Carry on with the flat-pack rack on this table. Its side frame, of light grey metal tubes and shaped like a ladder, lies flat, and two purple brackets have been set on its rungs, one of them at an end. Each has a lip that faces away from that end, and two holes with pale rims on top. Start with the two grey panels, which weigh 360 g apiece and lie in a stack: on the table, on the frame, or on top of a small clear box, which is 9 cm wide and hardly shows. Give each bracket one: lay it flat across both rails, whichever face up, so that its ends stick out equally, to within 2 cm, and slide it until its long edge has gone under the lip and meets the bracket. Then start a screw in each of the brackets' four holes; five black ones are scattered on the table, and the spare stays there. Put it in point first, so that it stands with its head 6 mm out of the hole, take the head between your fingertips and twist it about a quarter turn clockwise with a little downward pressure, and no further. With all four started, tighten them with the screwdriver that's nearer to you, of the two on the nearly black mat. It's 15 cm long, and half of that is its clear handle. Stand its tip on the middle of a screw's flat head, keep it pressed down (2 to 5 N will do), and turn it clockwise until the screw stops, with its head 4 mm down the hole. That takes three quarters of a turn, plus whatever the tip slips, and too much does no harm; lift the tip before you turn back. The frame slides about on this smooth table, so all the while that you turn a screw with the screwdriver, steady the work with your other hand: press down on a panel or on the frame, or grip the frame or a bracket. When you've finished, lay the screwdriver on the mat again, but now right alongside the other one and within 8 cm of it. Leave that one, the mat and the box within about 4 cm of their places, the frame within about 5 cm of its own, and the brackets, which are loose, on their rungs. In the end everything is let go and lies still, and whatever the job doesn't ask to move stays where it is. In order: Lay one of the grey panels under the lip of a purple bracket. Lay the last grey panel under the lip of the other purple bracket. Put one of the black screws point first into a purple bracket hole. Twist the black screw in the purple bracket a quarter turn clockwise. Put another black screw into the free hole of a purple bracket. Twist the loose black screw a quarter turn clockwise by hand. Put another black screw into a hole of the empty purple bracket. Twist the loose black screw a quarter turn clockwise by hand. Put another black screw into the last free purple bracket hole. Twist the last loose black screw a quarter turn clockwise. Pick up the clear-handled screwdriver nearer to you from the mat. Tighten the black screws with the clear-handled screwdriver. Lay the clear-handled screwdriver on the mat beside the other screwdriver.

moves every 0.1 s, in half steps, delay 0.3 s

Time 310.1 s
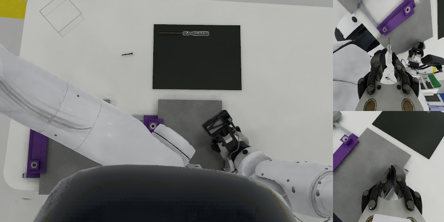C579 R529757288458566562582500557000e607655236 L496719259500600500560500580012e433613283

R502506494 L504498506
R502506494 L504498506
R502506494 L503498503
R502506494
R502506494
R502506494
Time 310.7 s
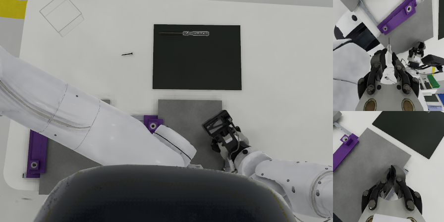C579 R529757288458566562582500557000e607655236 L497719258500600500559500581012e432617283

R502506494
R502506494
R502506494
R502506494 L493504502
R502506494 L484508503
R502506494 L466518499
R502506494 L454524498e450532497
R502506494 L461522497e453536496
R502506494 L474516491
R502506494 L487510493
